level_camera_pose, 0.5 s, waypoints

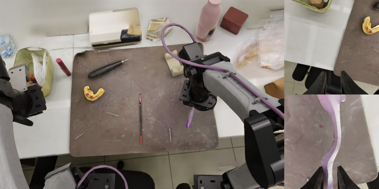R 130 789 253, 1 100 -4, 95 -3 -32, 16. L -320 646 208, -8 97 23, 95 0 32, 17. Camera 861, -5 94 34, 100 5 0
R533697313501600496595497468016 L420661302492597523595500532017

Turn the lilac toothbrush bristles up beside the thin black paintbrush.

R532695315500600499595499467000 L420662302492597523595500532018
